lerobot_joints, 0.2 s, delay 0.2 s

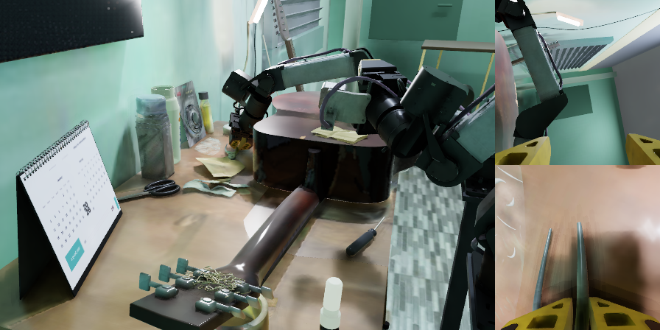R joints 4 159 145 -48 16 62, 630 -233 15, 47 -24 -85, -80 -51 -30, 10. L joints -6 64 11 76 49 -109, 253 78 279, 52 -81 26, -14 23 96, 49. Camera 136 891 433, 36 -86 -36, -92 -38 1
{"right_j1.pos": 3.8, "right_j2.pos": 158.7, "right_j3.pos": 145.0, "right_j4.pos": -48.2, "right_j5.pos": 15.6, "right_j6.pos": 61.5, "right_grip.pos": 11, "left_j1.pos": -5.7, "left_j2.pos": 63.7, "left_j3.pos": 11.5, "left_j4.pos": 75.9, "left_j5.pos": 48.6, "left_j6.pos": -108.9, "left_grip.pos": 52}

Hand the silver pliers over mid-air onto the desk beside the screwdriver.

{"right_j1.pos": 6.2, "right_j2.pos": 151.3, "right_j3.pos": 141.1, "right_j4.pos": -49.2, "right_j5.pos": 14.6, "right_j6.pos": 61.6, "right_grip.pos": 0, "left_j1.pos": -5.7, "left_j2.pos": 63.5, "left_j3.pos": 11.5, "left_j4.pos": 75.5, "left_j5.pos": 48.6, "left_j6.pos": -108.9, "left_grip.pos": 54}
